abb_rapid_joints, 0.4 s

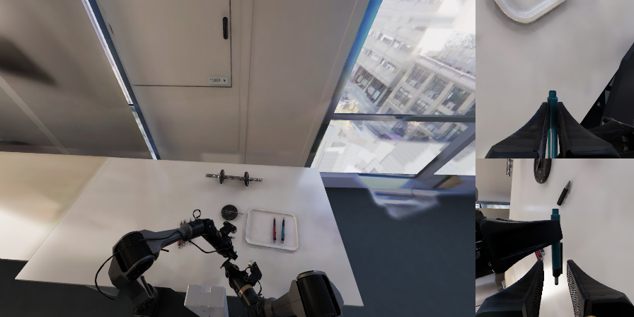R joints 101 95 -24 78 -53 59, 122 2 92, 69 53 -49, -32 -38 -87, 26. L joints -45 97 -51 -47 42 30, 169 -8 85, -15 -49 -86, -60 -65 47, 9. Camera -100 -42 952, 71 4 -71, 6 -100 1
T_ROB_R: MoveAbsJ [101.1,95.4,-24.1,77.6,-53.5,59.0], vmax, fine, tool0;
T_ROB_R: g_MoveTo 25.6;
T_ROB_L: MoveAbsJ [-45.1,96.8,-51.4,-46.8,42.0,29.6], vmax, fine, tool0;
T_ROB_L: g_MoveTo 9.0;

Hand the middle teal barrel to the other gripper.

T_ROB_R: MoveAbsJ [88.2,81.3,-19.9,70.7,-37.6,33.0], vmax, fine, tool0;
T_ROB_R: g_MoveTo 26.1;
T_ROB_L: MoveAbsJ [-43.3,96.8,-53.2,-33.5,44.4,33.9], vmax, fine, tool0;
T_ROB_L: g_MoveTo 0.0;
